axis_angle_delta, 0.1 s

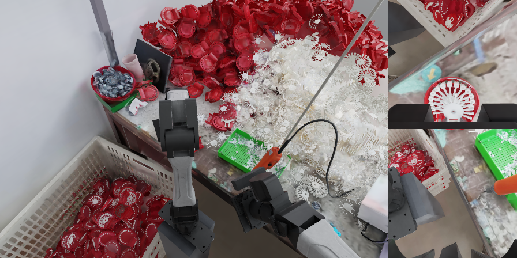R 108 42 557, 23 50 -83, 91 -41 0, 55. L 277 387 480, 3 -6 -100, 56 83 -4, 16. Camera -202 7 1302, 49 39 -78, 62 -78 0

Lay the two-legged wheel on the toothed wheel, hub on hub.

right position: 0.0 0.0 0.0; rotation: 0.19 -0.32 -0.93 0.1
left position: -0.2 -0.4 -1.1; rotation: -0.71 0.48 -0.52 2.2; gripper: 0.1
